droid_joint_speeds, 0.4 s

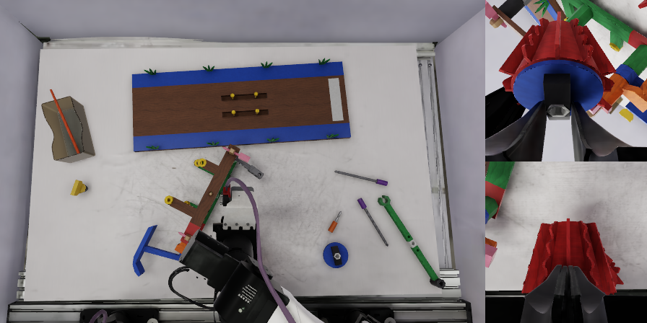R joints 57 108 106 -78 17 55, 225 0 175, 36 0 -93, 1 -100 0, 3. L joints -86 104 79 -59 -52 35, 169 -1 152, 79 0 -61, -54 48 -69, 17. Camera 310 -6 841, 13 -1 -99, 0 -100 1

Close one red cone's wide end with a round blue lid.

[0.00, 0.00, 0.00, 0.00, 0.00, 0.00, 1.00, -0.04, -0.10, -0.21, 0.05, 0.01, 1.17, 1.00]
